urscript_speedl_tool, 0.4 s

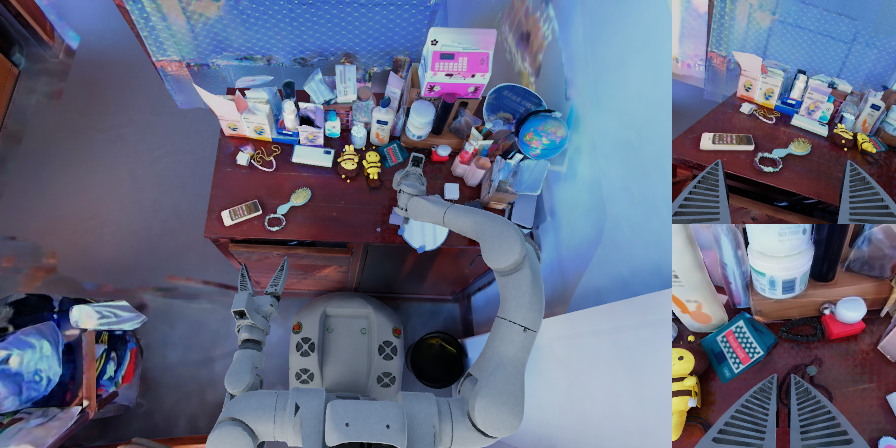R 254 1267 648, 16 76 63, 97 1 -25, 11. L -202 1144 292, 3 35 94, 96 -27 7, 119. Camera 1323, 0 94 34, 100 0 0

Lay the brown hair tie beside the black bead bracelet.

speedl(in_tool([0.046, 0.027, 0.123, -0.01, 0.01, 0.02]), a=5) # right
rq_move(239) # right
speedl(in_tool([0.000, 0.000, 0.000, 0.00, 0.00, 0.00]), a=5) # left
rq_move(2) # left
